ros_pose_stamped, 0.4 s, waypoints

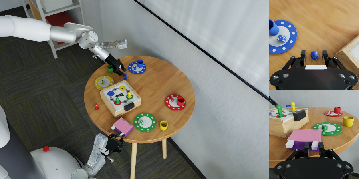R 433 -168 26, 89 43 -17, 43 -90 -3, 20. L 629 154 64, 53 -37 -77, -57 -82 0, 32. Camera 223 -614 911, 35 56 -75, 86 -51 2
right_pose: {position: {x: 0.4332, y: -0.1678, z: 0.0259}, orientation: {x: -0.748, y: -0.163, z: -0.625, w: 0.153}}
right_gripper: {position: 0.0201}
left_pose: {position: {x: 0.6288, y: 0.1537, z: 0.0638}, orientation: {x: 0.897, y: -0.280, z: 0.326, w: 0.104}}
left_gripper: {position: 0.0323}

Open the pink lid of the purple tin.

right_pose: {position: {x: 0.4381, y: -0.1666, z: 0.0264}, orientation: {x: -0.748, y: -0.162, z: -0.625, w: 0.153}}
right_gripper: {position: 0.0039}
left_pose: {position: {x: 0.6286, y: 0.1537, z: 0.0637}, orientation: {x: 0.897, y: -0.280, z: 0.326, w: 0.104}}
left_gripper: {position: 0.0336}
